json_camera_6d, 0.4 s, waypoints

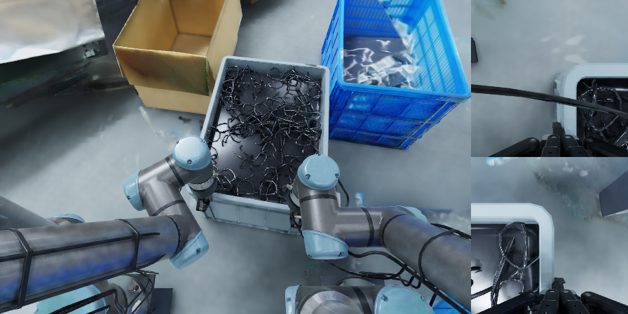R 174 169 775, 3 46 89, -18 87 -45, 0. L -85 131 805, 3 46 89, 18 -87 45, 0. Camera 1126, -3 -45 -89
{"right": {"position": [0.174, 0.169, 0.775], "rotation": [0.983, 0.152, -0.107, -0.184, 0.875, -0.448], "gripper": 0.000}, "left": {"position": [-0.085, 0.131, 0.805], "rotation": [-0.983, -0.148, 0.107, 0.181, -0.875, 0.449], "gripper": 0.000}}

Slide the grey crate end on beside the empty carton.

{"right": {"position": [0.178, 0.156, 0.782], "rotation": [0.983, 0.151, -0.108, -0.183, 0.878, -0.442], "gripper": 0.000}, "left": {"position": [-0.081, 0.119, 0.811], "rotation": [-0.983, -0.147, 0.108, 0.181, -0.877, 0.446], "gripper": 0.000}}
